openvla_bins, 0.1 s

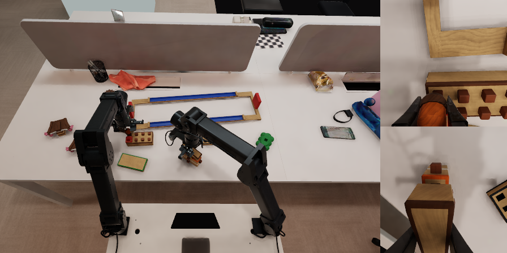R 6 107 896, -2 53 85, 58 -68 44, 31. L -302 27 986, -2 51 86, 100 -7 7, 29. Camera 915, 2 -53 -85

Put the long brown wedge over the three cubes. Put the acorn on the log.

128 128 128 128 128 128 0 128 130 128 128 128 128 0
